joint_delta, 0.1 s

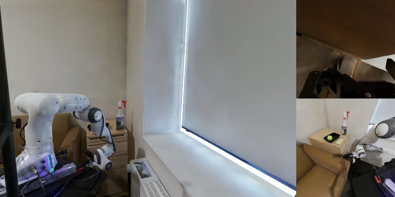R joints 2 95 3 -76 102 102 -104, 516 279 -195, 22 97 -13, -31 20 93, 89. Camera -379 -821 531, 88 46 -12, 47 -88 2

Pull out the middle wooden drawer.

R494493504495496482497500
